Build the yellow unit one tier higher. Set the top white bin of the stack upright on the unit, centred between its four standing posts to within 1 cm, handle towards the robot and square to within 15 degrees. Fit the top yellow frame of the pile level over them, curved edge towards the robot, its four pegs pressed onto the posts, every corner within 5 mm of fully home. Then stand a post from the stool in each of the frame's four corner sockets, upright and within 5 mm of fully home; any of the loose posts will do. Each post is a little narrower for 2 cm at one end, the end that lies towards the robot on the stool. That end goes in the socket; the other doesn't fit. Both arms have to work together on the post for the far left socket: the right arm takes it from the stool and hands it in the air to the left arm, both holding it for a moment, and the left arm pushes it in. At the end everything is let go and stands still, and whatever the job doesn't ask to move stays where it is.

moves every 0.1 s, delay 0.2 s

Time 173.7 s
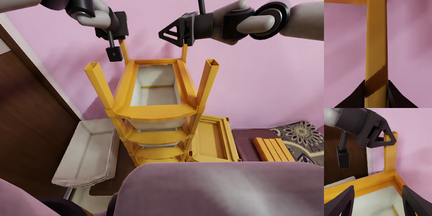C546 R500523354407518533534500594052e606507275 L459532380497556583400504494020e422501261

L503503502498501503490
L501502501
hold
hold
hold
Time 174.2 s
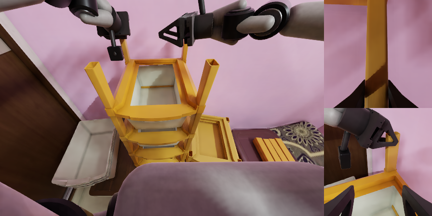C546 R500523354407518533534500594052e606507275 L460532381496557582400501494020e422501262

L500500500499500501540
L500501500499500501540
L500499500500500500534
L499498500500500500513
hold
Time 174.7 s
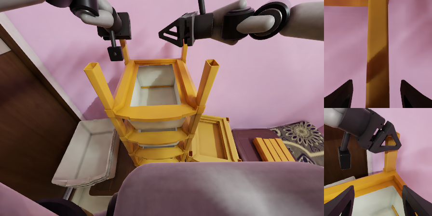C546 R500523354407518533534500594052e606507275 L461533381496558582400500495060e422501262

hold
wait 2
L500483485500500500510
L501468469500500500510
L501455461502499500506
L500454462
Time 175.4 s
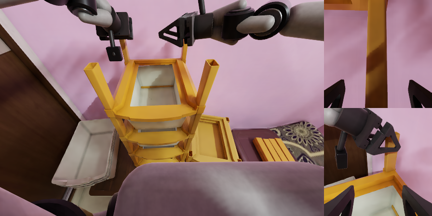C546 R500523354407518533534500594052e606507275 L461531377496559580400500495069e422500260

L500472478
L499488493
hold
L501502499
L501502499
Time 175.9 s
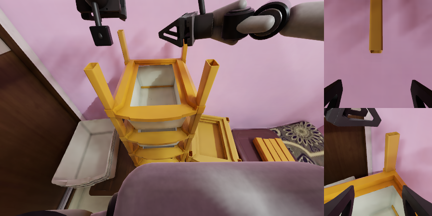C546 R500523354407518533534500594052e606507275 L461516366495556582400500494072e423495249

L501502499
L501502499
L501502499
hold
hold
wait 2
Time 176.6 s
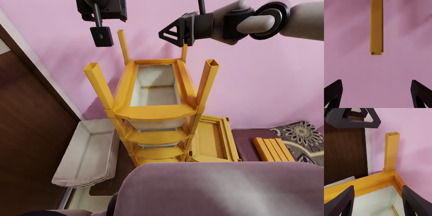C546 R500523354407518533534500594052e606507275 L461516365495557582400500494072e423495249

hold
hold
hold
hold
hold
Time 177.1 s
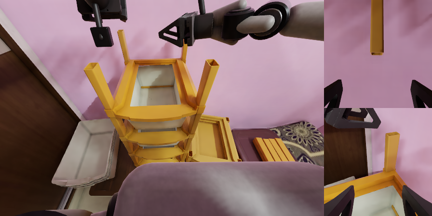C546 R500523354407518533534500594052e606507275 L461516365495557582400500494072e423495249

hold
hold
hold
hold
hold
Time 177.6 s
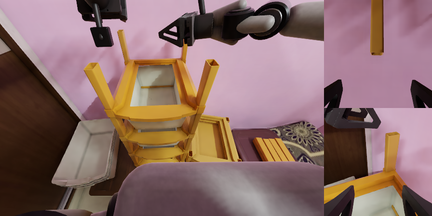C546 R500523354407518533534500594052e606507275 L461516365495557582400500494072e423495249

done
